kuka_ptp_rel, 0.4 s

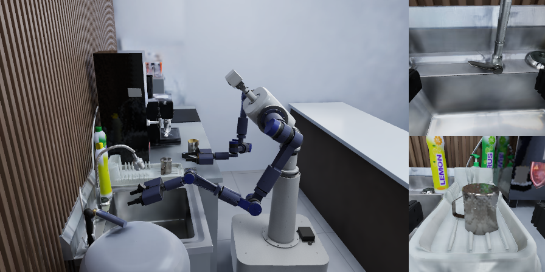R joints -38 107 25 -90 -82 62 70, 600 70 116, 100 9 1, 9 -100 0, 81. L joints 14 81 -82 -86 5 45 -17, 837 531 113, 95 8 -31, 9 -100 1, 82. Base. Camera 504 1776 873, 0 -94 -34, -100 0 0

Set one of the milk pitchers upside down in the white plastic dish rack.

END
